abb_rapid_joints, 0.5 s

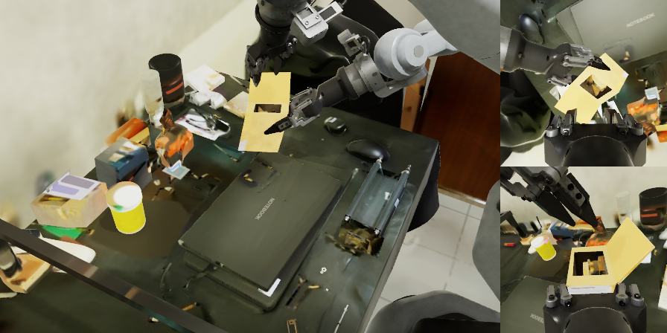R joints -27 40 -36 115 83 -13 30, 506 -32 123, 70 46 -54, 36 -89 -29, 64. L joints 122 70 -81 -95 22 -29 26, 524 -44 230, 25 -30 -92, 42 89 -17, 49. Camera 159 675 771, 35 -63 -70, -87 -49 0
T_ROB_R: MoveAbsJ [-27.3,40.4,-36.4,114.7,83.5,-13.2,30.2], vmax, fine, tool0;
T_ROB_R: g_MoveTo 64.3;
T_ROB_L: MoveAbsJ [122.3,70.5,-81.0,-95.0,21.8,-28.6,26.4], vmax, fine, tool0;
T_ROB_L: g_MoveTo 48.8;

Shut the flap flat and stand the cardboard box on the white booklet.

T_ROB_R: MoveAbsJ [-27.1,43.6,-39.7,116.0,69.8,-18.7,39.2], vmax, fine, tool0;
T_ROB_R: g_MoveTo 23.5;
T_ROB_L: MoveAbsJ [122.0,75.2,-81.8,-86.5,-7.7,-24.7,41.7], vmax, fine, tool0;
T_ROB_L: g_MoveTo 48.3;
